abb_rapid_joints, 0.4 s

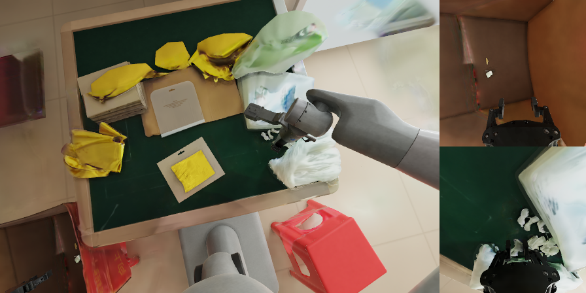R joints 102 60 -128 -101 80 61 10, 373 -294 43, 0 -1 -100, 72 -70 0, 22. L joints -38 108 91 -87 -83 30 -29, 134 590 -1, 12 -12 -98, 11 -98 14, 51. Camera 284 -70 703, 19 -4 -98, -24 -97 -1
T_ROB_R: MoveAbsJ [102.0,60.4,-127.8,-101.5,79.8,61.3,10.5], vmax, fine, tool0;
T_ROB_R: g_MoveTo 22.1;
T_ROB_L: MoveAbsJ [-37.9,108.1,91.1,-86.9,-82.6,29.9,-29.2], vmax, fine, tool0;
T_ROB_L: g_MoveTo 51.2;

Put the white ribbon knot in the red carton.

T_ROB_R: MoveAbsJ [109.0,61.8,-128.0,-105.3,82.8,66.1,10.7], vmax, fine, tool0;
T_ROB_R: g_MoveTo 0.0;
T_ROB_L: MoveAbsJ [-35.0,116.3,82.1,-90.3,-81.7,35.3,-41.7], vmax, fine, tool0;
T_ROB_L: g_MoveTo 51.9;
